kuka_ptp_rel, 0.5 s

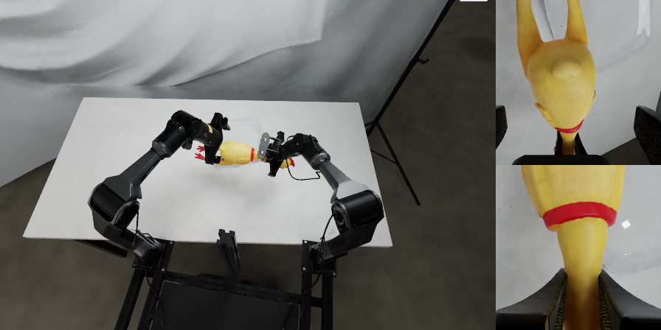R joints 20 92 -63 29 44 -78, 326 -98 165, 28 47 -84, 96 -21 20, 21. L joints -28 94 -89 -7 64 -110, 322 50 256, 32 -34 -88, 91 -15 39, 100. Camera -158 -43 991, 48 1 -88, 2 -100 0

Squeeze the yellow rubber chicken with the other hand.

R: PTP_REL {A1 0.24, A2 0.37, A3 0.08, A4 0.32, A5 -0.16, A6 -0.03}
R: GRIP(0.0)
L: PTP_REL {A1 -0.10, A2 0.21, A3 -0.31, A4 0.09, A5 0.00, A6 -0.10}
